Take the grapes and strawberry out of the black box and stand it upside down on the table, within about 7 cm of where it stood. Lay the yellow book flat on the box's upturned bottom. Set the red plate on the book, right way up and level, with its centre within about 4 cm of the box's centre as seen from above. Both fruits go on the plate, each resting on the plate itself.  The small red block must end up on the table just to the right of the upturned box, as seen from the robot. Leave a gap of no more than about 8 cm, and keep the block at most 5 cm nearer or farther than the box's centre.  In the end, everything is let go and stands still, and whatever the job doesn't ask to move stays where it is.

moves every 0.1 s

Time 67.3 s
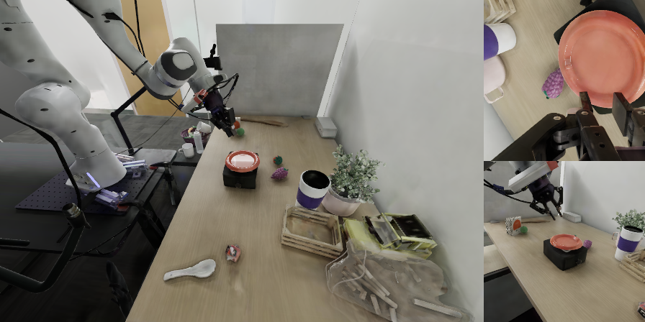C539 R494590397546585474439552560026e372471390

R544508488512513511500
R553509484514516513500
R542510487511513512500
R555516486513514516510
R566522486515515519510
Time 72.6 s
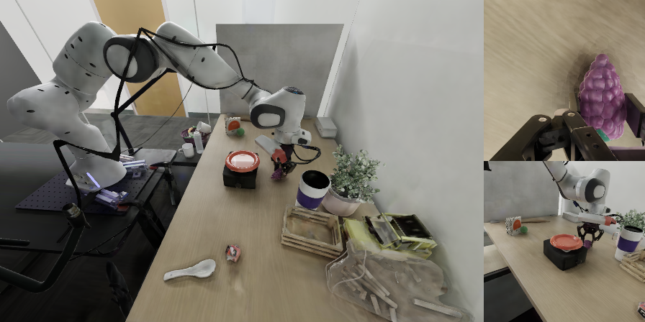C539 R542633387500600500455500589044e431522390

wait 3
R499488500
R499475500
R500449500
R502424501
R501405502500500499490
R500395502500501499490
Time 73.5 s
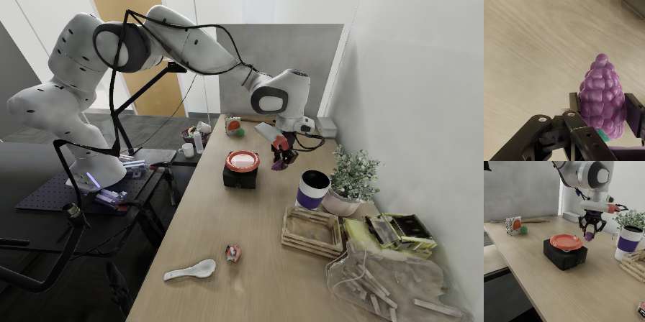C539 R541620387498600500455499589044e428515390

R478412500500509499490
R457432499499517499490
R433458498499526499490
R415474498499531499490
R408482498500533498490
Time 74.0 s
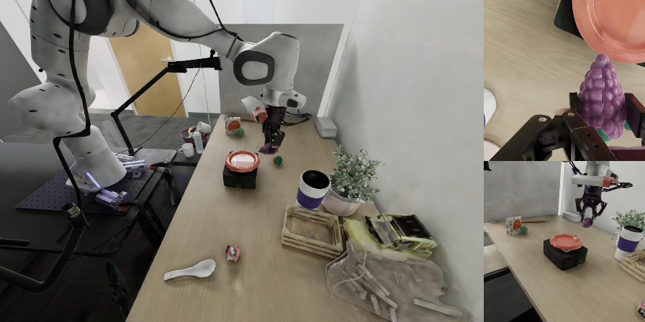C539 R524598385496600499478500598044e413494391

R404484499500533497490
R424497500500526497490
R446510502500519496490
R474520503500511495490
R494526503499506495490
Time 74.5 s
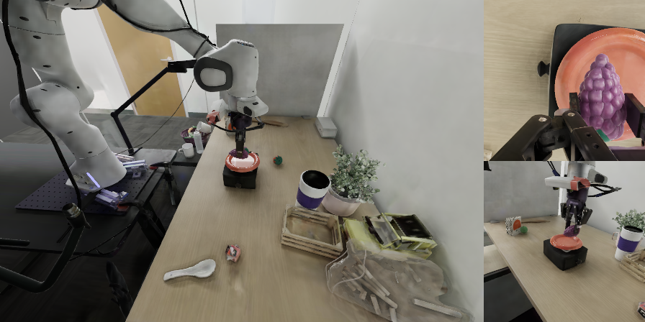C539 R499603384495600500505500600044e396481391

R507521503499503496490
R514514504499502496490
R519509504500502496490
R520506504500501496490
R520501504500501496490
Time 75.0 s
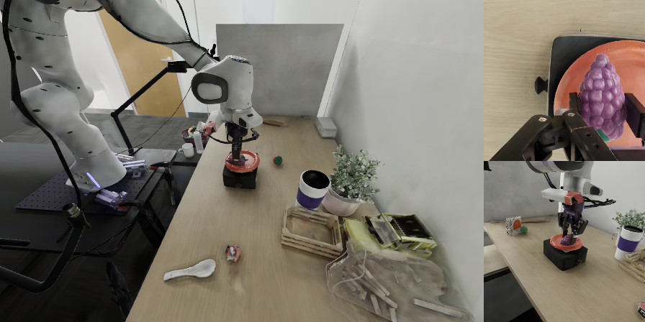C539 R496611384496600500507500600044e398482391

R520498503499500496490
R518497503499500496490
R517496503499500497490
R516496503499500497490
R516496503499500497490
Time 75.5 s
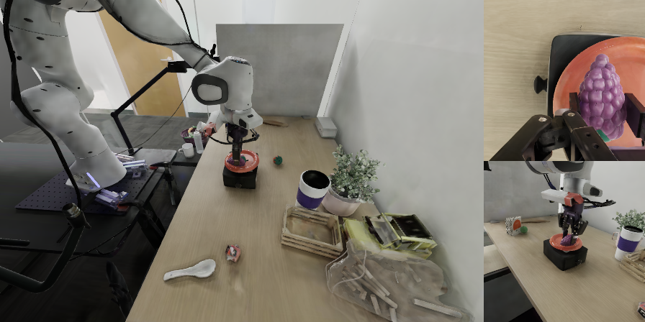C539 R497611384496600500507500600044e398482391

R515495503499500497516
R515495503499500497516
R514495503499500497516
R514495503499500497510
R516493503499500496500
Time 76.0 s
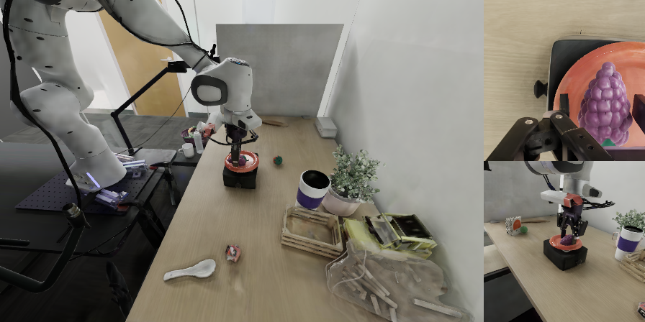C539 R496612384495600500507500600060e398482391

R518492503499500496500
R518492503499500496500
R518491503499500496500
R518491503499500496500
R516492503499500497500
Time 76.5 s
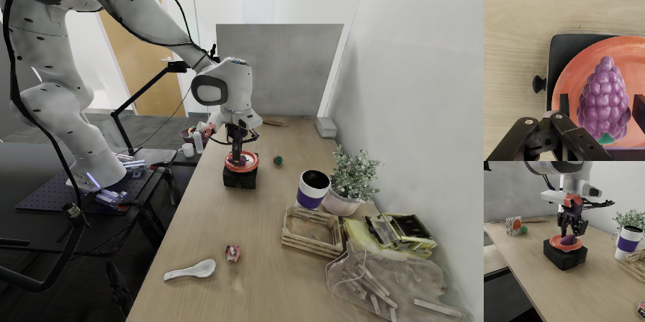C539 R497612385498600500507500600060e398482391

R513494502
R509496500
R504500499
R501502498
R500503498
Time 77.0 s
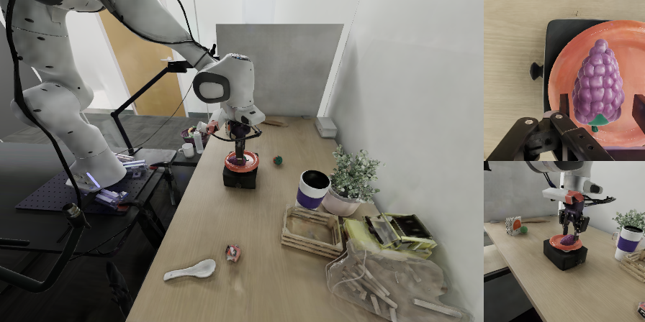C539 R500610385500600500507500600060e399482392

R499502499
R499501499
hold
hold
hold
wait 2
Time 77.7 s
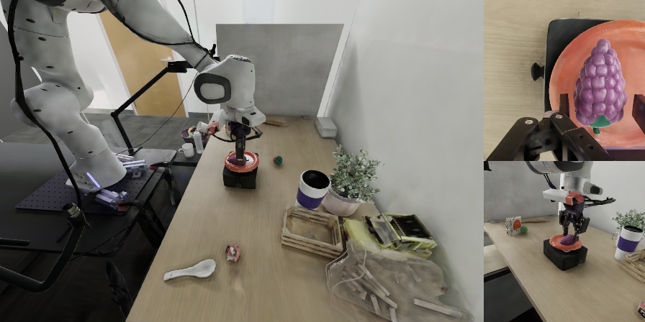C539 R500611385499600499507501600060e399483392

R499486500
R499474500
R506458504501494500500
R512446509501487499500
R525457518501473499500
